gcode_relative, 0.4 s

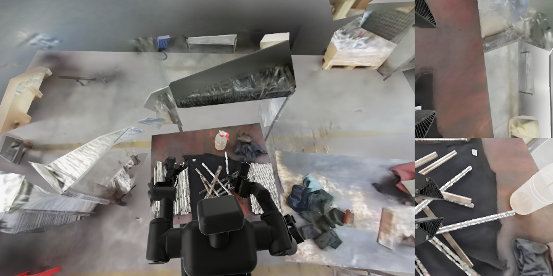R 330 -121 140, 48 22 -85, -16 -93 -33, 28. L 489 216 116, 82 -14 -56, -15 -99 2, 108. Camera 61 35 1336, 42 -2 -91, -6 -100 0

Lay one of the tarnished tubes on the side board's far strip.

T1 G91 G1 X-41.4 Y54.9 Z-23.4 A5.4 B-0.6 C-10.6 S27.9
